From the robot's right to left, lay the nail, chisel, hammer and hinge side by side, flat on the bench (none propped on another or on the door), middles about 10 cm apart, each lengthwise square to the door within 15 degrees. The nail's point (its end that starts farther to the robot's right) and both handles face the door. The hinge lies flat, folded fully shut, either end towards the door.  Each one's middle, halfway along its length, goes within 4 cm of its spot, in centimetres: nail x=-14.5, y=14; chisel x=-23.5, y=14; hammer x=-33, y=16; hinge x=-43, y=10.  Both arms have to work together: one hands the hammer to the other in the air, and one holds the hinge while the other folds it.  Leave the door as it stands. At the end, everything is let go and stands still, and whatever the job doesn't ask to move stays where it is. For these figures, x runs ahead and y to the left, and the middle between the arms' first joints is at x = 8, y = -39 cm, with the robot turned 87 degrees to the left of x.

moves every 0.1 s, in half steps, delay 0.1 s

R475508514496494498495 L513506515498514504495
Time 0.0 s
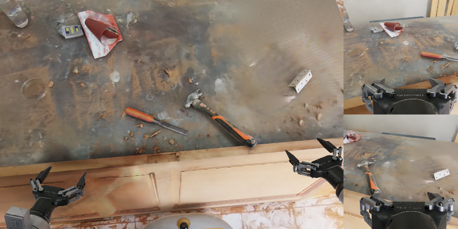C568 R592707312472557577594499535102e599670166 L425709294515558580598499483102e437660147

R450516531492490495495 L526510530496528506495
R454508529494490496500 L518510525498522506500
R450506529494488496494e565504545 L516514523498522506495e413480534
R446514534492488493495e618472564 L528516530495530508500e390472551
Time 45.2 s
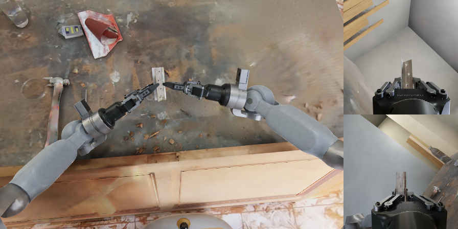C568 R491693353402485513496579561007e619675278 L489690353583467544503422438022e393667249

R500494496 L490508505498498502487e501506492
R500494498 L489510507498496502481
R500494496 L493512508498496504486
R498494496 L493514508498498504492
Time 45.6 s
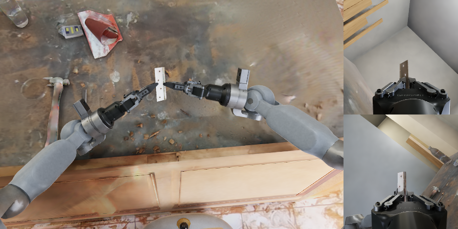C568 R491693353402485513496579561007e619675278 L488690353583467545503422438006e393668249

R498496498 L496512504498500502494
R498496498 L496510504500498502494
R498496498 L496510504500498502494
L498510504
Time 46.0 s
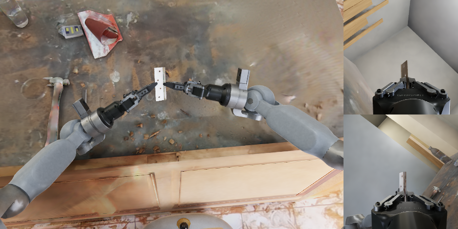C568 R491693353402485512496579561007e619675278 L488690353583467544503422437006e393668249

L498512504
L498512504
L498512504
L498512504
L498512504
L498512504
L498512504
L498512504
L498512504
L498512504
R500500500500500502517 L498512504
R500500500500500502517 L498512504
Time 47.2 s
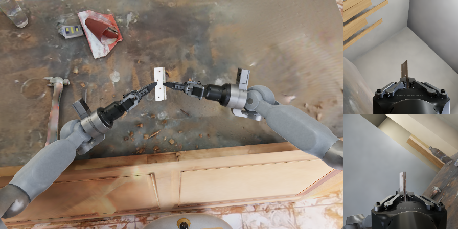C568 R491692352402484512495579561008e619675278 L488690353583467545503422437004e394668249

R500508504500502498513 L500508500
R505516508 L504500496
R506516506 L502496498
R506514506 L502496498
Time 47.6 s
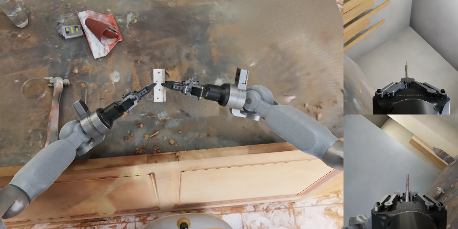C568 R490691352402483512493579562022e618675278 L488692354583469546504422438002e393668249

R506512504
R530514498 L475506486498500502498
R557520494 L449516476
R571526493 L432526473498498504498
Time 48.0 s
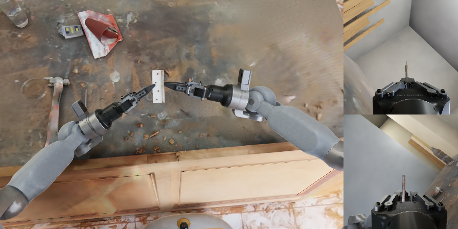C568 R494693352402483512494579562022e620674277 L485692352584469545504422438002e392667247

R548520495 L455520483
R524518498503500488500 L451518489493496510498
R510516495505500480500 L439518490489494517498
R510508495508500476500e525480490 L425520489487492521498e461454449
